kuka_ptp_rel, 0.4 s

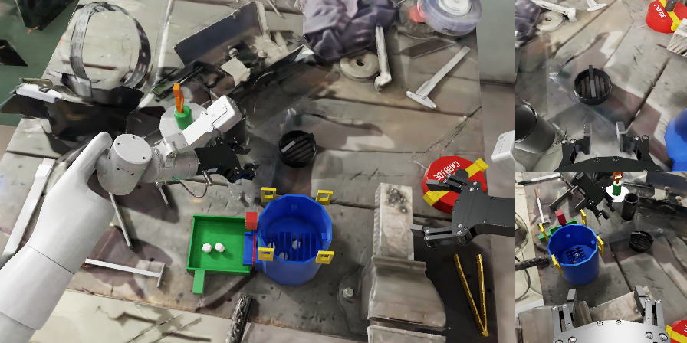R joints 70 59 -48 -98 50 49 59, 465 -113 271, 25 78 -57, 95 -30 0, 71. L joints -63 50 62 -76 -52 30 -38, 592 175 110, 50 -65 -57, -79 -61 1, 31. Camera 169 87 879, 46 7 -89, 16 -99 0

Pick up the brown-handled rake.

R: PTP_REL {A1 0.25, A2 0.04, A3 -0.26, A4 0.07, A5 0.19, A6 -0.16, A7 0.03}
L: PTP_REL {A1 -3.22, A2 5.55, A3 1.99, A4 -2.07, A5 3.19, A6 2.29, A7 -8.15}
L: GRIP(36.2)
